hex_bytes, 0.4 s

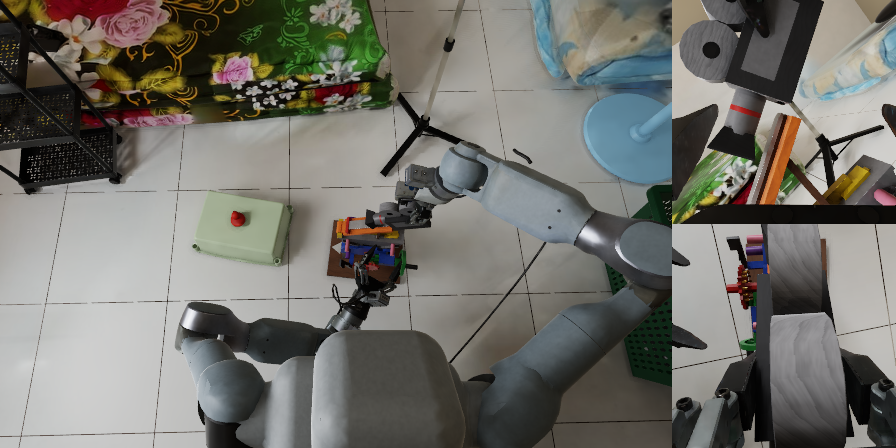R 191 1099 401, -23 97 2, 12 1 99, 48. L 146 1169 315, 50 -23 83, 73 63 -27, 101. Camera 1515, 0 95 32, 100 0 0

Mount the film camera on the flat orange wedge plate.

8138018387FF8097F9A8F80C8068048027FE7FE013
